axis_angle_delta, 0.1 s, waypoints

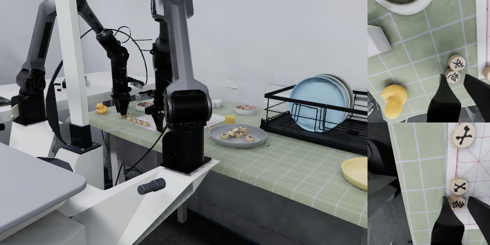R 270 -22 19, 0 2 -100, 98 -21 0, 38. L 314 222 28, 0 0 -100, -42 -91 0, 33. Camera -567 -676 372, 79 54 -30, 57 -82 0

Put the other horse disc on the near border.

right position: 0.3 -0.4 2.0; rotation: -0.54 -0.46 0.71 0.2; gripper: 3.8
left position: -0.1 0.0 0.0; rotation: 0.60 -0.19 -0.78 0.5; gripper: 3.2
